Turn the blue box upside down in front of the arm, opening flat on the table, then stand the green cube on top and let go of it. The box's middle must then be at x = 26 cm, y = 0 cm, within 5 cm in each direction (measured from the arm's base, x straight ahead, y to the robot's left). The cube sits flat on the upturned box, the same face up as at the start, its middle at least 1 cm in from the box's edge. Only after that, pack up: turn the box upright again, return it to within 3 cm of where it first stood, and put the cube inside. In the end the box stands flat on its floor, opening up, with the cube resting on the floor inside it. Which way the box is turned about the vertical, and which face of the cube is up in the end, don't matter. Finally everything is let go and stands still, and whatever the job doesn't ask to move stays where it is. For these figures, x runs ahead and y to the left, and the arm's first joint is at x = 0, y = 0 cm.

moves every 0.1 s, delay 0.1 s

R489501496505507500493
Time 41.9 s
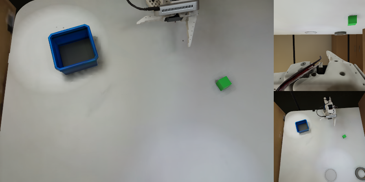C571 R523625319514531406599498515114

R477501491510513499493
R462504489517522499482
R452507489521526497486
R444506493521530495479
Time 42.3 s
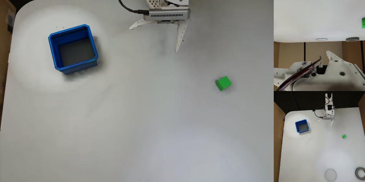C571 R511626316493550414600498491096

R441507497522531493486
R441507504521530491480
R442507509519530489487
R442507516517530488482
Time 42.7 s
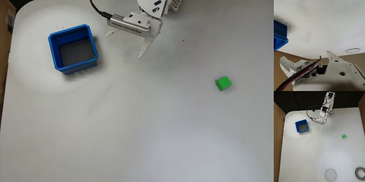C571 R492628316471571436590496456076

R442508521516529487488
R445509527514529487487
R448510531513528486492
R452511537512528484491
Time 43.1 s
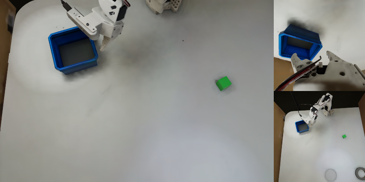C571 R468630327468590472562497421056

R454511540510528484495
R464511535507523488495
R473510529505518491500
R485507516502510495500
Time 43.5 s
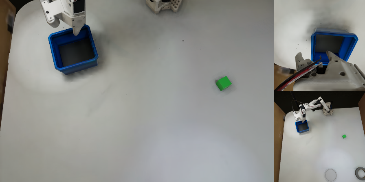C571 R454633340481598491535499406050

R493505504500504499500
R498502499
hold
hold
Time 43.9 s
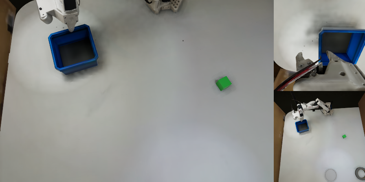C571 R453634341481598492533499406050

hold
hold
hold
R499507500500500499500
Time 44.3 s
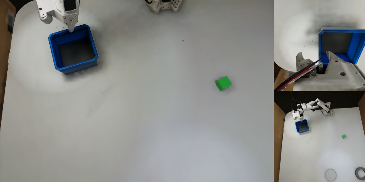C571 R453634341482598492532499405050

R498514499501500498500
R498524499502501496500
R498531499502501495500
R499527499502500495500
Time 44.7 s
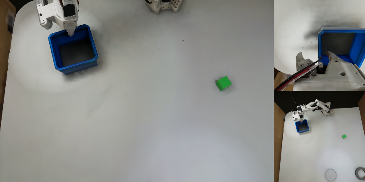C571 R451641341484598493531499405050

R499520500502500496500
R499510500501500498460
R499503500500500500460
R499500500500500500463
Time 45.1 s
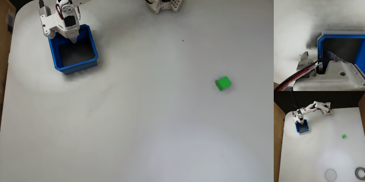C571 R451647341488599496531500405018

R499500500500500500482
hold
hold
hold
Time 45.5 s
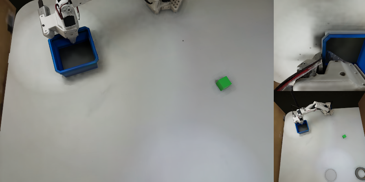C571 R451647340487599495531499405004

hold
R501492499499498503497
R501483497497496507497
R503472495496493510497
R501462494494492515497
R500466494495493514497
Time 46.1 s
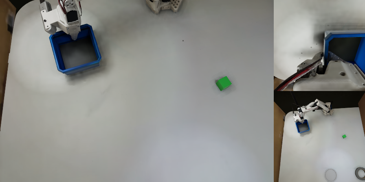C571 R452642341482598493534499406003

R501474494496494510498
R501485495498496506498
R500492497499497503498
R500496497499498502498
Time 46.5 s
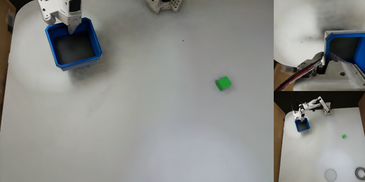C571 R452634340473595487539499408003

R500497498
R500496498
R500496497
R500497498
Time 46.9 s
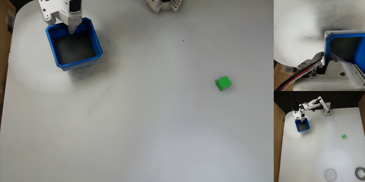C571 R452634340473595487539499408003

R500498499
hold
hold
hold
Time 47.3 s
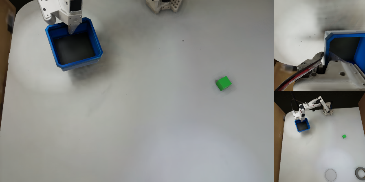C571 R452634339472595487539499408003

hold
R502495491500492505498
R504490483499485509498
R508483473498477515498
R510480467497472519498
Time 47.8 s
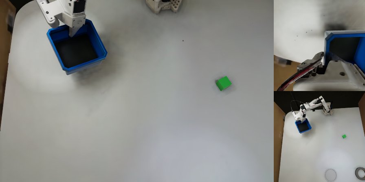C571 R453631335465592481553502415003

R514477464497471520498
R517478465497472520498
R519477466496472521498
R521478467496473522498
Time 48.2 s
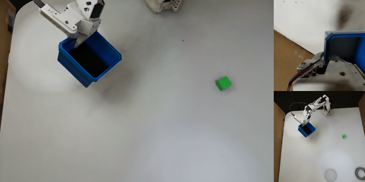C571 R458623321453578460580519443003

R523479467496474522498
R526480467496474523498
R529482468495475523498
R531484469494476524498
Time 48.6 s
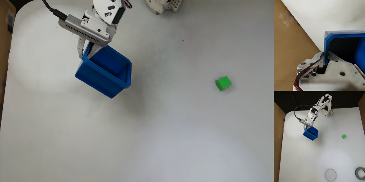C571 R469614306450556433584549478003

R533486471493476525498
R536489472492477525498
R539492474490478525498
R541496476490479525498
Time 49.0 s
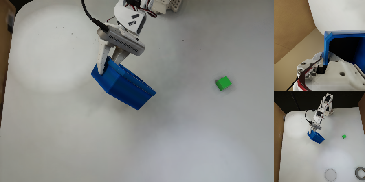C571 R482609294460528413564577495003

R544501478489481525498
R546507479488482524498
R548515482488483524498
R550519484486485525498
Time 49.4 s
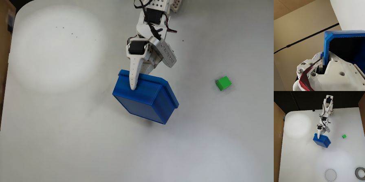C571 R500607286480494402531594488003

R554522487484486524498
R556524489483487523498
R547519492485490518498
R536517495489493512498
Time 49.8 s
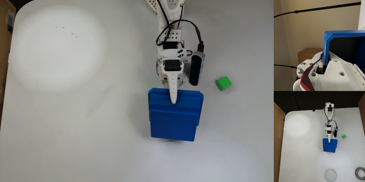C571 R518613282501469405504595469003

R518509498494497506498
R506504499
hold
hold
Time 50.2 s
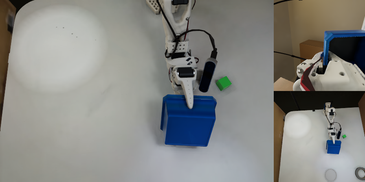C571 R525617282508463407498593463003

hold
R500505500
R500511501
R499519502499500499498
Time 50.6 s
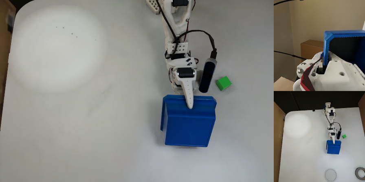C571 R525618282508462408498592461003

R499522503
R499519504
R499513504
R500512505504500500514
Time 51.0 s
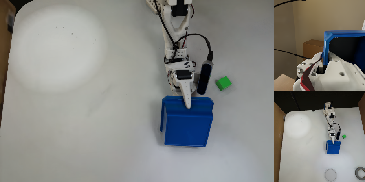C571 R525622283508456410499590456003

R501514506506499500500
R503514509511498500508
R505514512516498500500
R502513515520498499516
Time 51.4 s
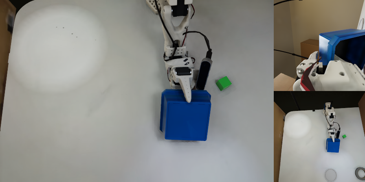C571 R526624287509464407499593463015

R500516517525498499516
R498517518527500499532
R497515517525500499524
R495518516526501500536
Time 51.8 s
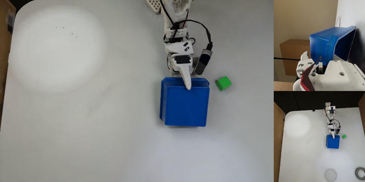C571 R525632294510500401498600500049

R494519515526502501524
R493522513526502502533
R493524512527502503522
R494523509527502503524
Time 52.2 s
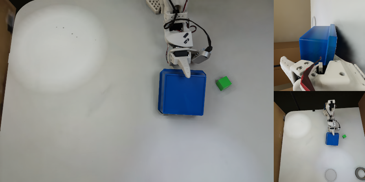C571 R525641299509538408494592538090

R494520507526502503513
R495515504525502503512
R496510503525501502506
R496506506524501502506
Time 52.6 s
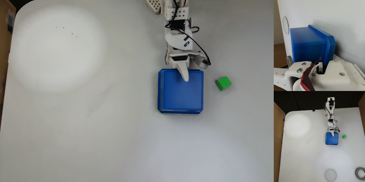C571 R524648301506571430491571570106

R496507511524501502500
R495507520522502502500
R495506527520502501500
R496504524514501501500
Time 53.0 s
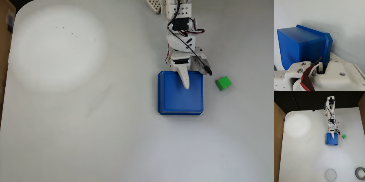C571 R523649306504587450490550586109

R496503520508501501500
R497503512505501500500
R497503507504501500500
R497503504503501500500
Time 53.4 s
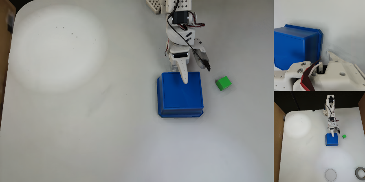C571 R523649311503591458489542590109

R497503504
R497503504
R497503504
R499503503
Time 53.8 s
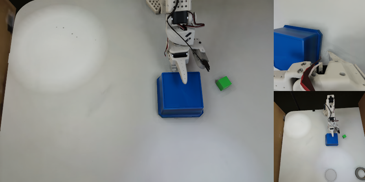C571 R522649312503591459490541590109

R499502502
R499502502
R500502502
hold
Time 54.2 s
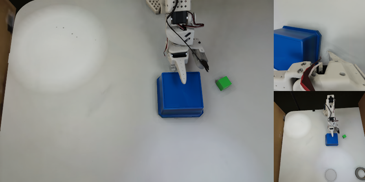C571 R522649312503591459490541591109

hold
R504490505502493502490
R508480510504485505491
R514475504500476507482
R518476498497471508488
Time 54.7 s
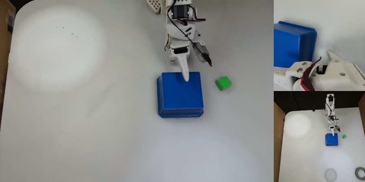C571 R523646316503594467476533591099

R519480496497469508484
R519484494496468508490
R519487495497469508485
R520488496497468508490
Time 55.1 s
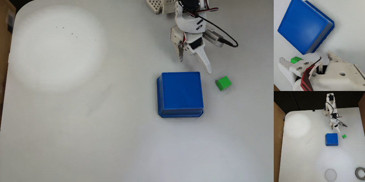C571 R530638315507594466430529566079

R520491496497468508486
R520493496498468508491
R521497495498469508488
R522500494497469508492
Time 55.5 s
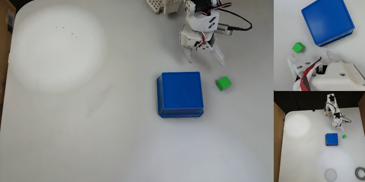C571 R537636314510594467406519527063

R523505494498468508489
R524508493498468509493
R525511492499469508490
R527513491498469508494
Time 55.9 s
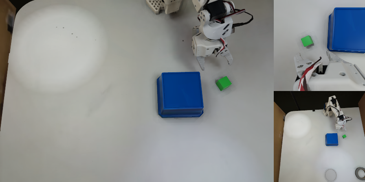C571 R545638311512595470402507482051

R522511494499475506493
R517509497499481505500
R510504498499490502500
R506501499499497500500
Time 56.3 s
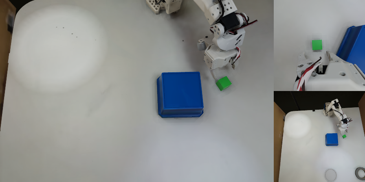C571 R551642309513595473410500457044

R504499499
R504499500
R504499500
R504498500
R502499500
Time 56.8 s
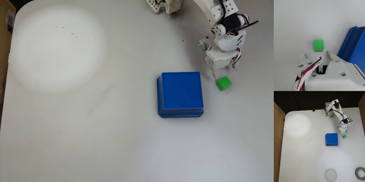C571 R551642309513595473410500456044

hold
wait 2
R502505497501499501500
R504511494503499502500
R504518494505500503500
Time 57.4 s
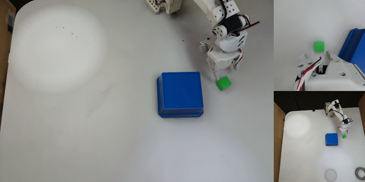C571 R552643308513595472410499456044

R503522495505499503500
R501519498504499502500
R500514499503500502500
R500507500501500501460
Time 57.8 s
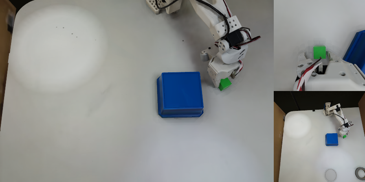C571 R553650306510597478410499456044

R500503500500499500460
R500502501501500500469
R499501501501500500478
R499501501501500500478
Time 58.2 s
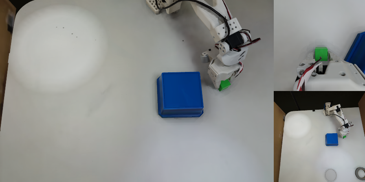C571 R554650306510597477411499455023

R499502501501500500478
R499490502499500499490
R498478504497500498490
R498473504495500497490
R498472503495500497490
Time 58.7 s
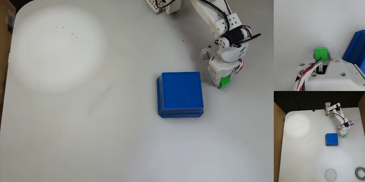C571 R553645307512596475411499455023

R499483502497500499490
R500493500
hold
hold
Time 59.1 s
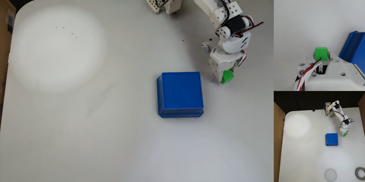C571 R553641307513595472410499455023

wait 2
R492489497500503500490
R484480493501507501490
R470476486499514500490
R455479481499519500490
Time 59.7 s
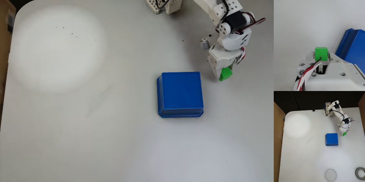C571 R548636306510596475408499462023

R447488484500522500490
R445495486500524500490
R459507492502518500490
R473516495504512500490
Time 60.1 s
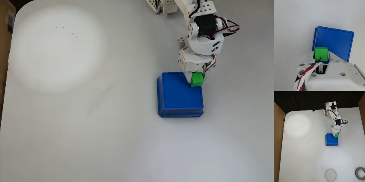C571 R531633301503596474401499485023

R487515498503505500490
R494511499502503500490
R497505500
R497503499
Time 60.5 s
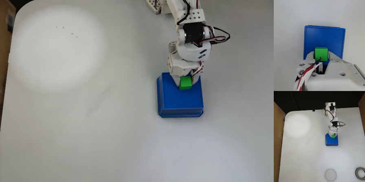C571 R527637301501597476400499491023

R497502499
R497502499
R497502500
R497502500
R498502500
R498501500
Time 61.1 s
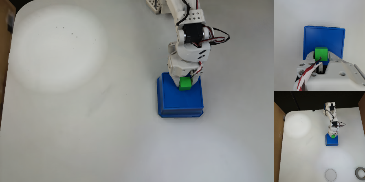C571 R527637300501597475400499492023

hold
hold
hold
hold
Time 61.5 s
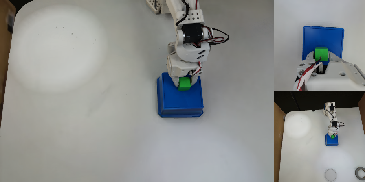C571 R526637300501597475400499493023

hold
R500501500500500500520
R500500500500500500520
R500501500500500500517
hold
R502499500
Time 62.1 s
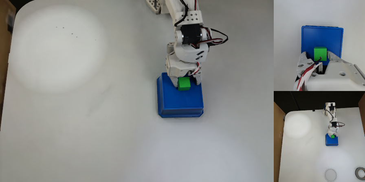C571 R526637300501597476400499493042

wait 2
R498490501
R496480503498500500500
R496473506494500500500
R495469507490500500500
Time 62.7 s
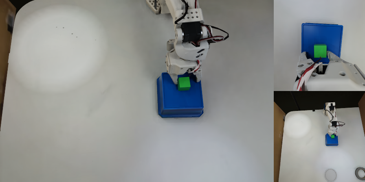C571 R525633302501597475400499493042

R496479506493500500500
R497490502496500500500
R499497500
R499497500
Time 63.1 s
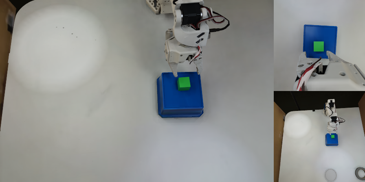C571 R525629304501595470400499493042

R499496500
R499496499
R499498499
R499498499
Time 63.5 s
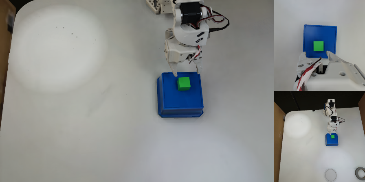C571 R524628304501595470400499493042

hold
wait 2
R501506498502501500500
R503512496504501500500
R503519495505501500500
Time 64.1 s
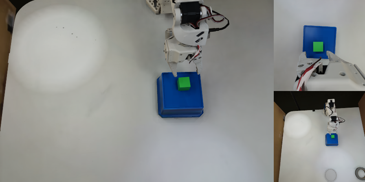C571 R524629303501596471400499493042

R503525495506500500500
R503521496504500500500
R502516498
R502509500502500500460
